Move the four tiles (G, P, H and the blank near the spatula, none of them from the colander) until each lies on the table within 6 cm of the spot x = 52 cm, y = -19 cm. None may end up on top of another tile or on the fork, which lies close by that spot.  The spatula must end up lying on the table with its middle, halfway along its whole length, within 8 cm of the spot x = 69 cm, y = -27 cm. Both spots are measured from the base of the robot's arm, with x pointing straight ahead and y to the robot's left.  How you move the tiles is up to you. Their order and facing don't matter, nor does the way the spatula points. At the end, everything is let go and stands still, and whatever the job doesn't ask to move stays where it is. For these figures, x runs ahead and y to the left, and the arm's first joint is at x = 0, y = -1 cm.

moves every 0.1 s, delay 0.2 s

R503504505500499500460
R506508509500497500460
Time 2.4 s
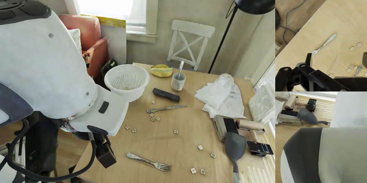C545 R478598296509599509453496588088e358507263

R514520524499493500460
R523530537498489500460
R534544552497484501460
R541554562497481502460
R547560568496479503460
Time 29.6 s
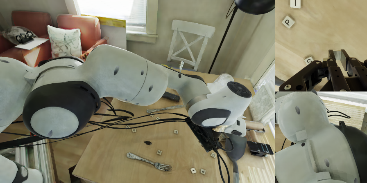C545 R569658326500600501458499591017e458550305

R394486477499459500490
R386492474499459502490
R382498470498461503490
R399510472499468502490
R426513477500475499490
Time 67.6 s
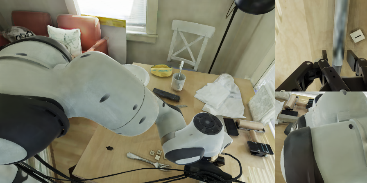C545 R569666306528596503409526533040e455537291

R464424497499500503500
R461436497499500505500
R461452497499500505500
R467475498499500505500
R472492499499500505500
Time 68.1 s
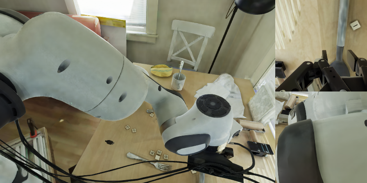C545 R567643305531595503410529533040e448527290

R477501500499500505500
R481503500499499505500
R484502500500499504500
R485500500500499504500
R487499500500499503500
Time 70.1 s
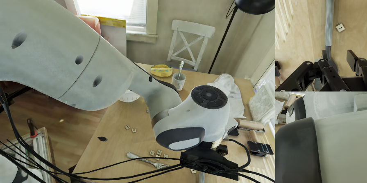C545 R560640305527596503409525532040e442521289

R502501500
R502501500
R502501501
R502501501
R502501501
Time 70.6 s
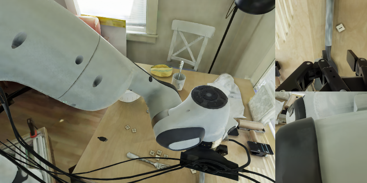C545 R560640305527596503409525532040e442521289

R502501501
R503500501
R503500501
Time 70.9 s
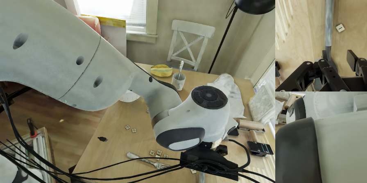C545 R560641305527596503409524532040e442521289

done
